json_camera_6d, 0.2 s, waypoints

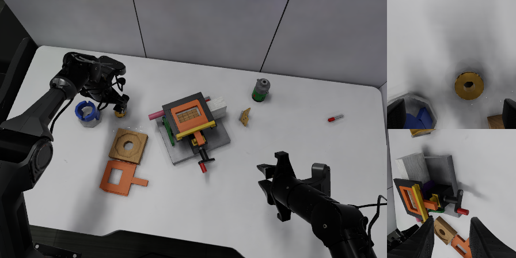R 160 104 665, -31 -19 93, 11 97 24, 31. L -254 -80 901, 2 31 95, 90 42 -16, 89. Camera 870, 0 -38 -92
{"right": {"position": [0.160, 0.104, 0.665], "rotation": [0.945, -0.170, 0.278, 0.105, 0.966, 0.235], "gripper": 0.031}, "left": {"position": [-0.254, -0.080, 0.901], "rotation": [0.444, -0.854, 0.270, 0.896, 0.416, -0.158], "gripper": 0.089}}

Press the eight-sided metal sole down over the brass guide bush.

{"right": {"position": [0.160, 0.104, 0.665], "rotation": [0.945, -0.168, 0.280, 0.103, 0.967, 0.235], "gripper": 0.031}, "left": {"position": [-0.286, -0.083, 0.872], "rotation": [0.314, -0.929, 0.195, 0.948, 0.297, -0.113], "gripper": 0.089}}
